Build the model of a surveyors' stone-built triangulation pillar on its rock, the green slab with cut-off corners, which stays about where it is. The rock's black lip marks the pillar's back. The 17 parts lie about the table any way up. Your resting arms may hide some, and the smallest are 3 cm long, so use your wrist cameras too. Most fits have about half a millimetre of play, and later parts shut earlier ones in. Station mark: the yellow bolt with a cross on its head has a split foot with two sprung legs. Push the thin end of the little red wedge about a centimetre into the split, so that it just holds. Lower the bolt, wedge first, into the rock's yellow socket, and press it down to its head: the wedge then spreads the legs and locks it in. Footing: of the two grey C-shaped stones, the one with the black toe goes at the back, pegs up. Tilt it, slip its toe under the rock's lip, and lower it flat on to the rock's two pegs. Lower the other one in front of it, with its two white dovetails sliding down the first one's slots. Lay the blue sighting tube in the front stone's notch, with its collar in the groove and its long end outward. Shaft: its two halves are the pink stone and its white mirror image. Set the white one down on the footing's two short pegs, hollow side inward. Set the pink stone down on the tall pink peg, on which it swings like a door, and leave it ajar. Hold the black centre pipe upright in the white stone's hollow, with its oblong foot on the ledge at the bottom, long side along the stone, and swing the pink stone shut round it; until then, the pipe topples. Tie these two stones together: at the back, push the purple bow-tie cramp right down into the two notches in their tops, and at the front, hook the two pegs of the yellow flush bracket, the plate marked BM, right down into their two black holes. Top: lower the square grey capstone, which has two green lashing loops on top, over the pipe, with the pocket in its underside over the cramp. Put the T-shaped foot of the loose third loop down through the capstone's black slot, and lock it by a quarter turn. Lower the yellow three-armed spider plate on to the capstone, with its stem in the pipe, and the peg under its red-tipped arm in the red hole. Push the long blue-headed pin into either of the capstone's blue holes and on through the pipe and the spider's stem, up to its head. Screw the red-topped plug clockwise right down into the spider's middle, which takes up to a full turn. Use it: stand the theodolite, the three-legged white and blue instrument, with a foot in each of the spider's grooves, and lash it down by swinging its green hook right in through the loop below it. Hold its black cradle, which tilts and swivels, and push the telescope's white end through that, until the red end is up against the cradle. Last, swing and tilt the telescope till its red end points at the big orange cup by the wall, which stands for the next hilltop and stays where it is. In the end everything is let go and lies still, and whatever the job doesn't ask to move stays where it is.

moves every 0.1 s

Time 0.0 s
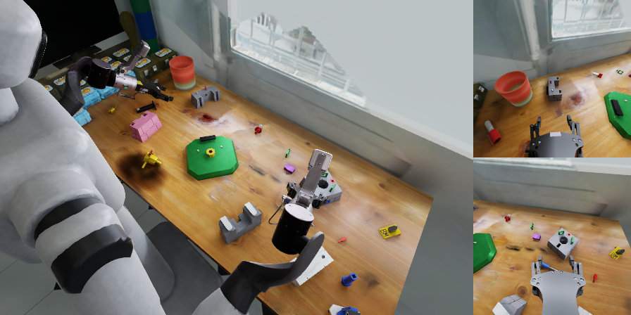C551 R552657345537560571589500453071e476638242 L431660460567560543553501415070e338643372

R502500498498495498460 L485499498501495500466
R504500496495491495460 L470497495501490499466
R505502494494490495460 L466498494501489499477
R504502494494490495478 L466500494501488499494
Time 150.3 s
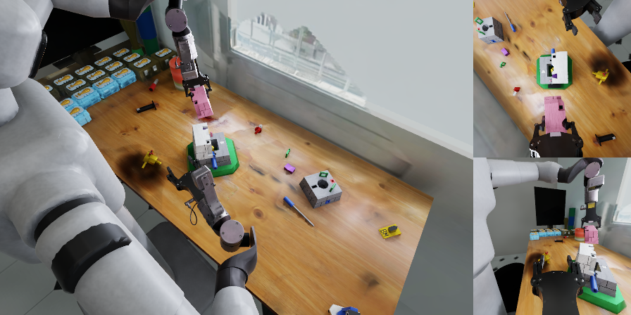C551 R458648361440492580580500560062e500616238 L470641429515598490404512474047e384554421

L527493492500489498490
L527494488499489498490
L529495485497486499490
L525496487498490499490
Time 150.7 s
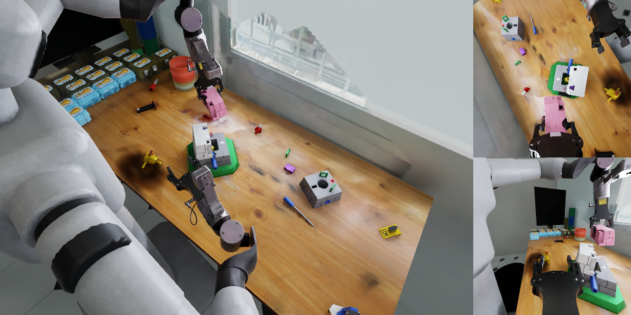C551 R458648361440492580580500560062e500616238 L481639424519598490410513457047e392554419

L524497485497490499490
L526497481496486499490
L521497484497490500490
L519499482496490501490
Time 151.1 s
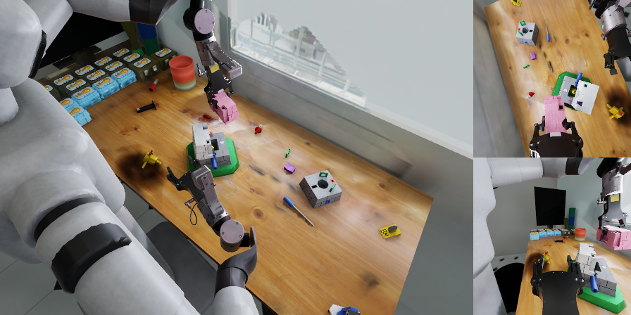C551 R458648361440492580580500560062e500616238 L489638417520597489419510443047e399555417

L522500477495486501490
L518500480497491501490
L515502480496491502490
L515503478494488502490
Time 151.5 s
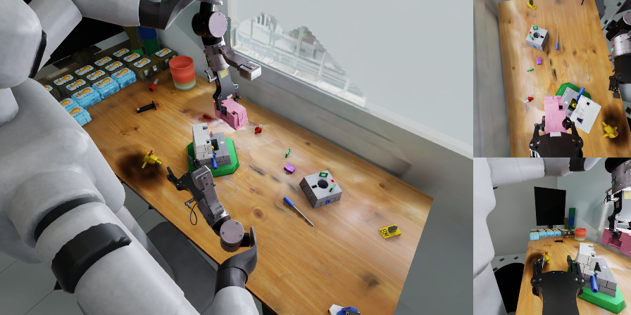C551 R458648361440492580580500560062e500616238 L496638408520597485429504429047e405557415

L514504478495491502490
L501508488498496501490
L493510495
L488511497
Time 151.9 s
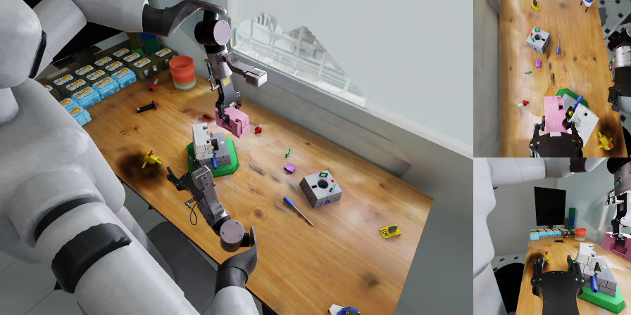C551 R458648361440492580580500560062e500616238 L497641404520597484433501425047e407560414

L491508498
L493507498
L494506498
L494505499
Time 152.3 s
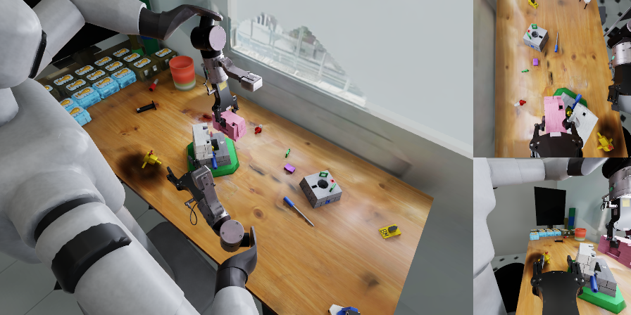C551 R458648361440492580580500560062e500616238 L494644403519597484433501425047e405561416

L494505499
L495505499
L495504499
L497501500
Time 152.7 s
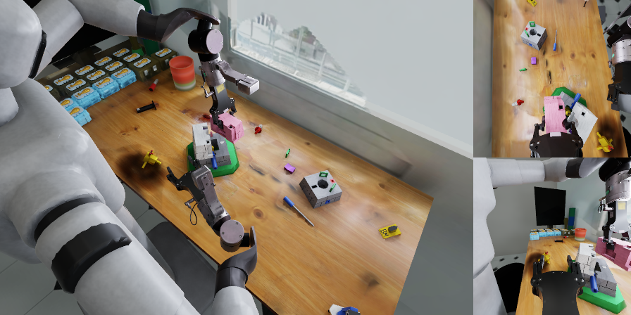C551 R458648361440492580580500560062e500616238 L492646402519597483433501425047e403562417

hold
hold
hold
L499501500
L498503500
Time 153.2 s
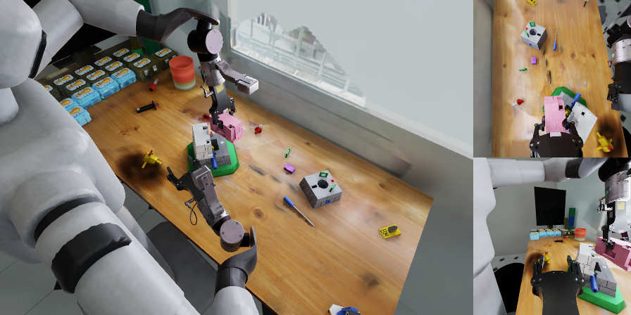C551 R458648361440492580580500560062e500616238 L492646402520597484433501425047e403562417

L497505499
L496505499
L496504499500501501490
L496504500
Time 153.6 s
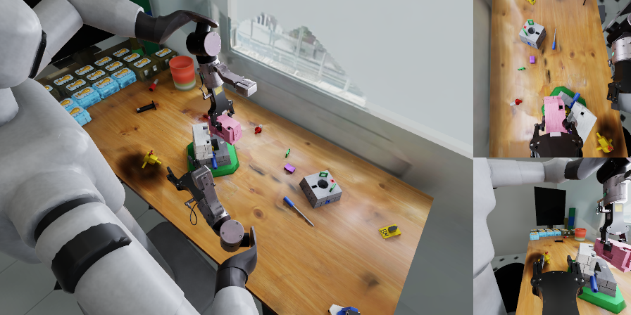C551 R458648361440492580580500560062e500616238 L491647402519597483433500426047e402562418

L496505500
L496506500
L497506500
L498506501
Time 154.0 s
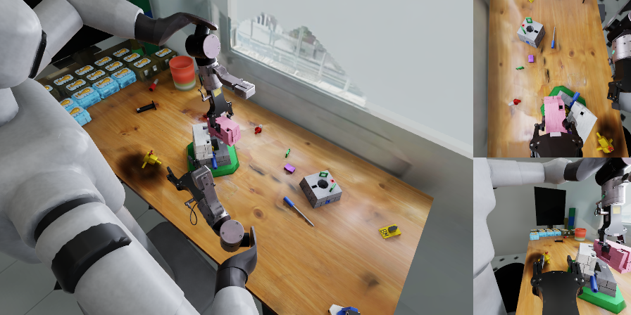C551 R458648361440492580580500560062e500616238 L490649401519597483433500426047e402563418

L499506501
L499506501
L499506501
L499507501
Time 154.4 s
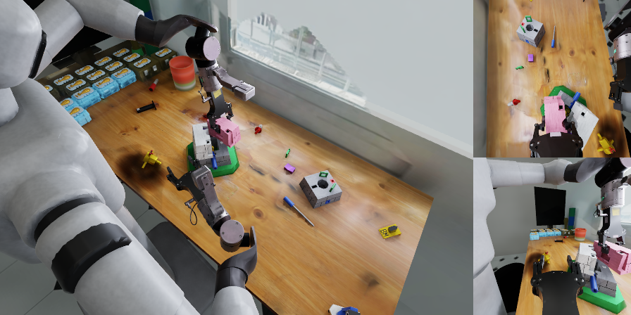C551 R458648361440492580580500560062e500616238 L490651402519597484433500426047e402564418

L499509501
L500508500
L500508500
L500508501
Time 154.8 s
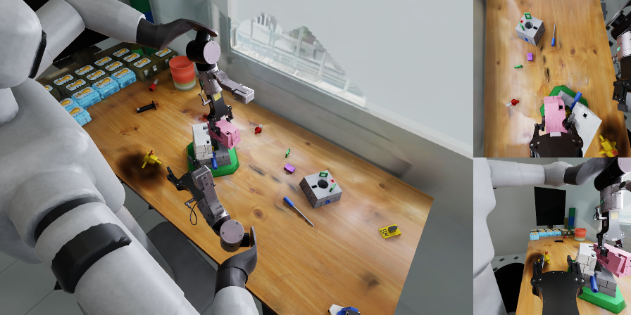C551 R458648361440492580580500560062e500616238 L490653402519597483433500426047e402565419

L499507500
L500506500
L500506500
L500506500
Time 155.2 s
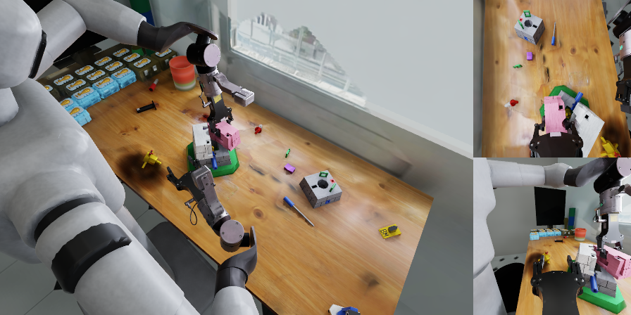C551 R458648361440492580580500560062e500616238 L490655402519597483433500426047e402566419

L500504500
L500503500
L500500500
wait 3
R513495495501500497460 L500501500500500500514
R526490490503499495460 L500501500500500500511
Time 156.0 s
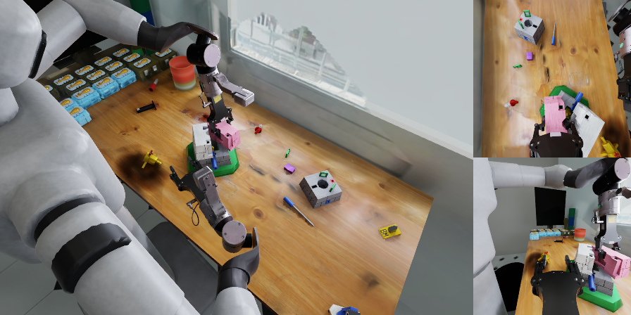C551 R461646360440491579580498560041e501615238 L490655402519597483433500426052e402566419

R532489488504499493460 L500501500500500500510
R534491490504499492468 L497486503
R535491491504498491480 L494471505
R535491493504498491493 L493464508
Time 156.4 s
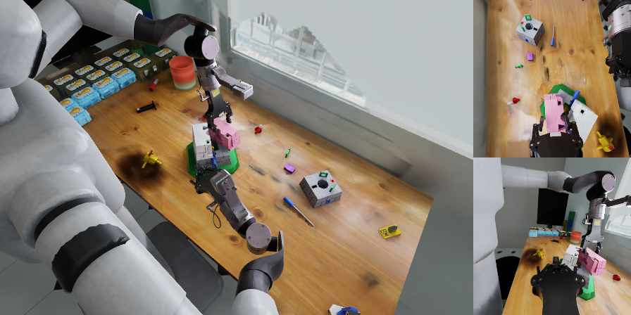C551 R474642355437493577577486562000e504608237 L488648403519597483433500426058e399563419

R536493496504497489500 L483477511500495497500
R537495499505497488500 L473490515500491495500
R534494501505498489500 L469497515499491496500
R530496504505497489500 L469499513499491495500
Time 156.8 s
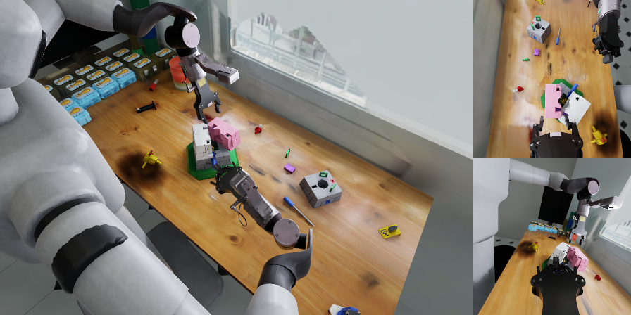C551 R486641354432498574571471564000e507608239 L479644408526595486441504419058e385562424

R528497506505496489500 L468502514499490495500e451515512
R528497508505497489500 L466504514498490495500
R525498511504497488500 L467505514498490495500
R523500513503496488500 L465506515499489495500
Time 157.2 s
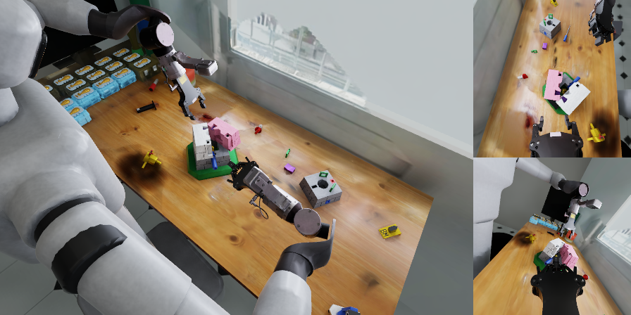C551 R496641357428506569561457566000e509611246 L466645415535593489454507411058e366567426

R522499514504496489500 L466506514499490495500
R520501516504496489500 L466506514498490495500
R518502519503496488500 L467507514498489495500
R516502519503496488500e512497526 L467508514499489495500
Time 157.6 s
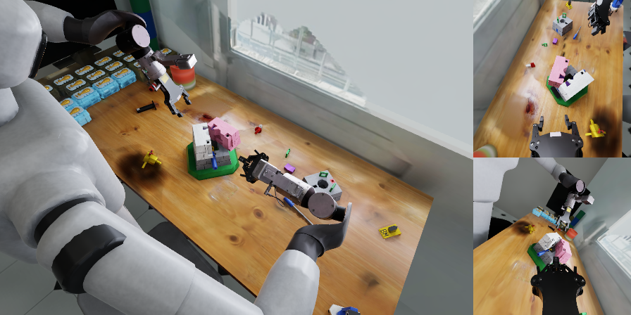C551 R503642363426515565549445568000e511615256 L453647421544590494469509405058e347573423

R514503521502496489500e513493527 L466509513499490495500
R513505522501496488500 L465509514499490495500
R511504523501495488500 L466509514499490495500
R509505524501495488500 L467510514498490495500
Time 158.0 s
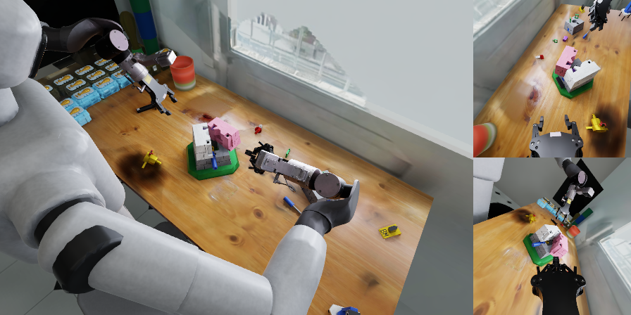C551 R508645372425527561534437570000e515613267 L441650427551586500483510402058e330577415

R508506526501496488500e509490531 L466511514498489495500
R507506526501496489500e510486530 L466511514499489496500
R507507527500496488500 L467511514499489496500
R505507529500496488500 L467512514499490495500
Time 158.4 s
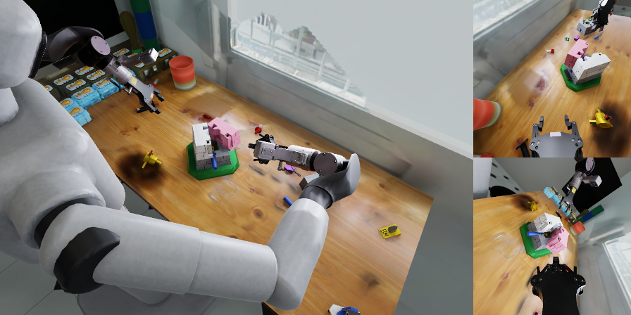C551 R511649382427539556519432571000e518610279 L428654433557582507498510401058e318581405

R503506529501496489500 L467512514499490495500
R502507531500496489500e502486533 L466513512498489495500
R501507533499496488500e502484535 L466513513498489495500
R502507531499496487500 L466514514498490496500
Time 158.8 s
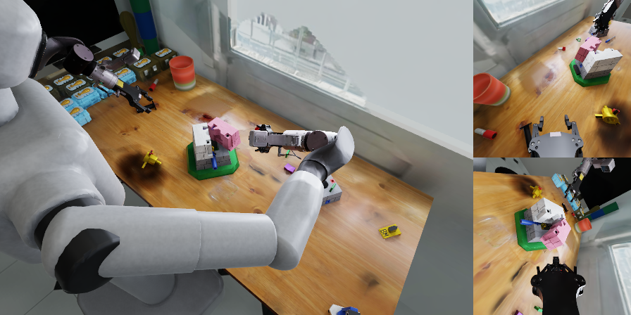C551 R511653394432552552503431572000e518606293 L416658439562577514513508401058e309582393

R497508532500497489500 L466514515499490496500e487494478
R493510533499498491500 L466514515499489495500e489491480
R490510533499498492500 L465515514499489496500
R488507520499498493500 L465516515498489496500
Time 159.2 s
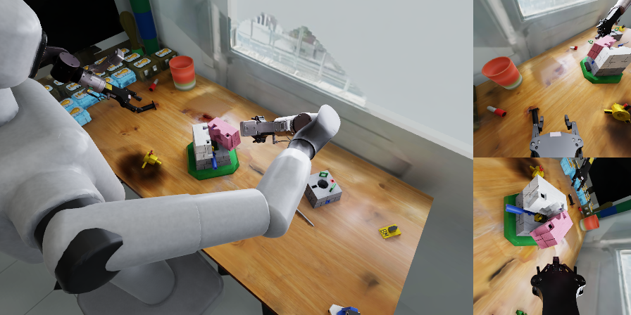C551 R508658406438561549491432573000e515605304 L403662445565572522527505404058e304581385

R484505506500499495500e503496496 L466516514498490496500
R485504499500499496500e506497488 L468515513499491497500
R491505496499499497500 L479511508499494498500
R496501499 L483510506499495498500e500492500
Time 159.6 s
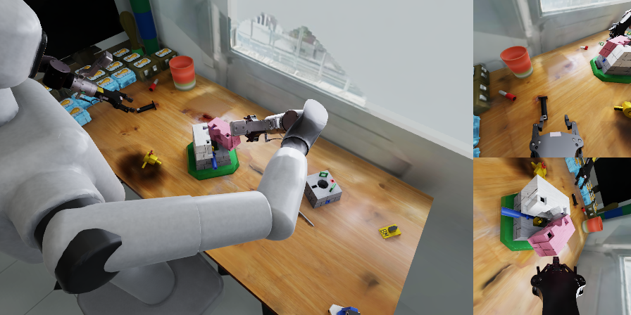C551 R504659407440564548488433573000e516604303 L394667450566569528537503407058e303580382

L484509506499495498500e501491502
L483510506499495499500
L488508505500496499500
L489507503500497500500
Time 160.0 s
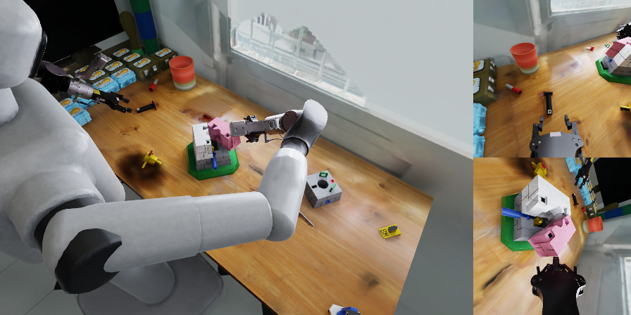C551 R504659406440564548488433573000e516604302 L389670452566568532542501409058e303578382

L491506502499498500500
L491505503499498499500
L492505503499498499500e502493504
L493505502500497499500e502492505
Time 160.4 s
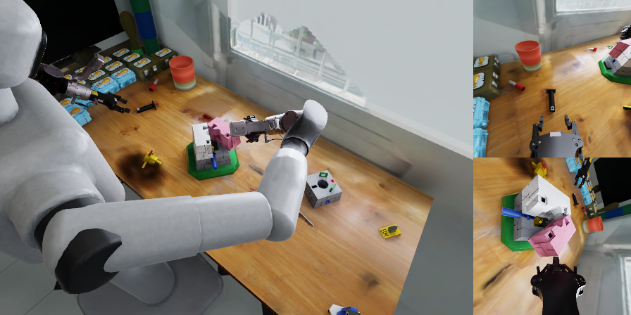C551 R504659406440564548488433573000e516604302 L386671453567567534545500411058e303577382

L493505502
L495503500
L498502500
hold
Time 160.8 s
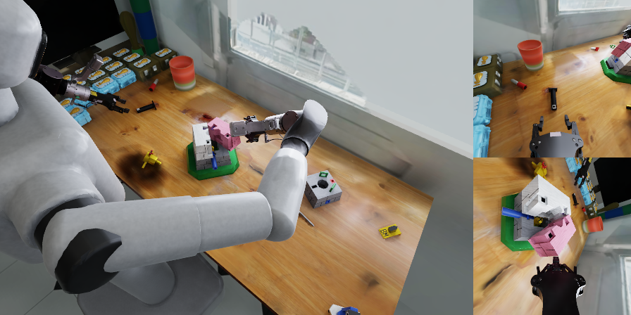C551 R504659406440564548488433573000e516604302 L385672454566567535546500411058e303576383

hold
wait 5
L502501500499500500479
L504503501499500500479
L506504501500500500486
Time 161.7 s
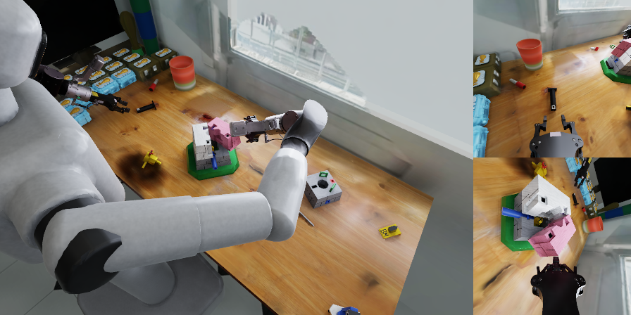C551 R504659406440564548488433573000e516604302 L386673454566567534546499411039e304577384

L506504502
L505502501
L504502502
L504503503
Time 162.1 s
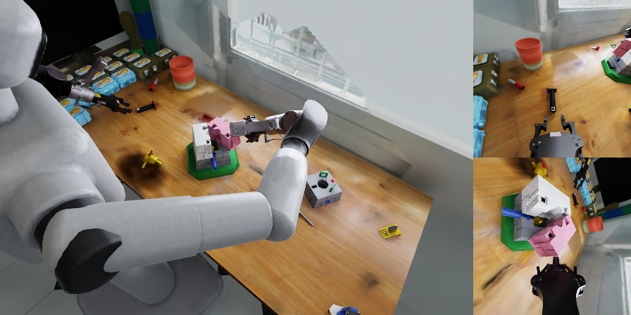C551 R504659406440564548488433573000e516604302 L387674454566567534546500411038e305577386

L505504503e505498510
L505504503e505497510
L505504503
L504504503
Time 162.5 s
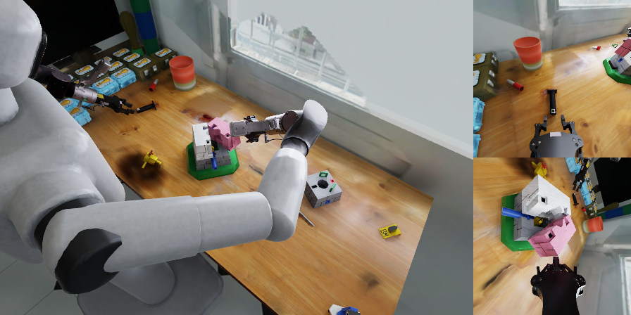C551 R504659406440564548488433573000e516604302 L389676455566567534546500411038e307577390

L504504503
L504505503
L504504503
L505504502
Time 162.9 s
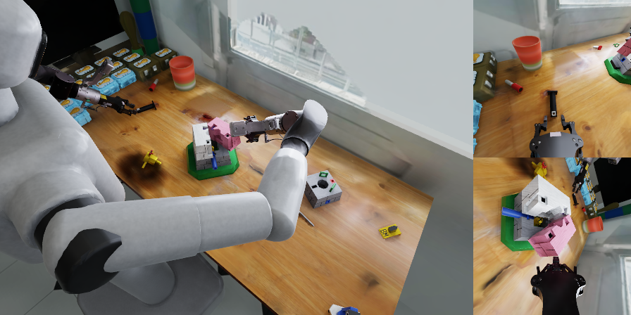C551 R504659406440564548488433573000e516604302 L391678456566567534546500411038e308578393

L505504503
L505504503
L504504503
L505504503
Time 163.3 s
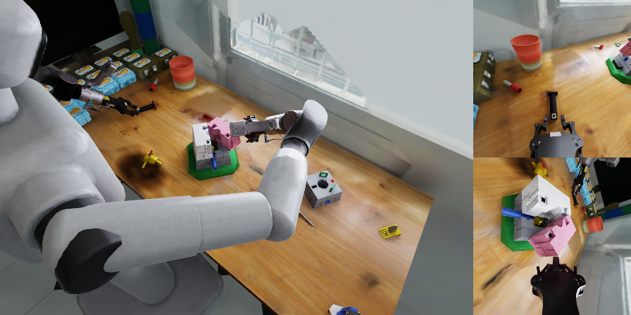C551 R504659406440564548488433573000e516604302 L393680457566567534546500411038e310578395

L504504503
L505503503
L505504503
L505504503
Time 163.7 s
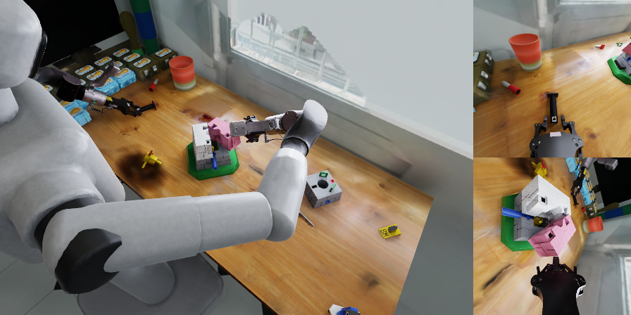C551 R504659406440564548488433573000e516604302 L395681458566567534546500411038e311579397

L502503502
L500502501
L500502500
L500503500
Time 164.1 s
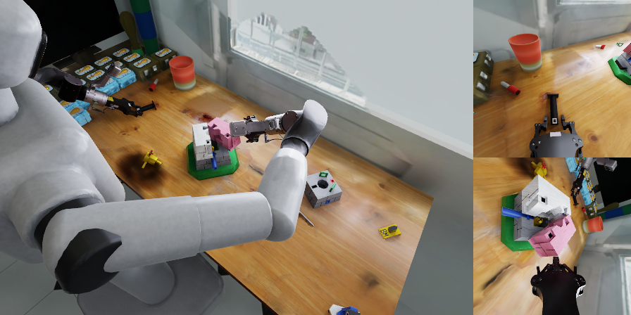C551 R504659406440564548488433573000e516604302 L395682459567566535546500411037e312579399

L499503499
L500500500
hold
L500499500
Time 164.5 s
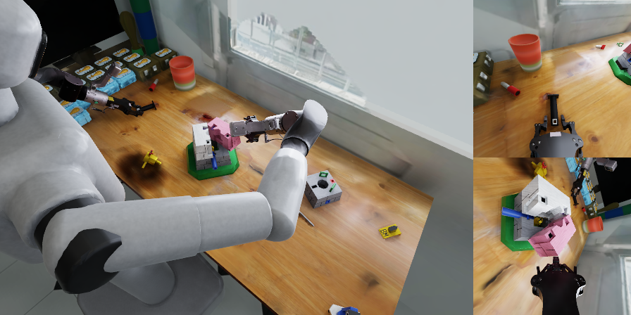C551 R504659406440564548488433573000e516604302 L396682459566566535546500411037e312579399

L500498499
hold
hold
hold
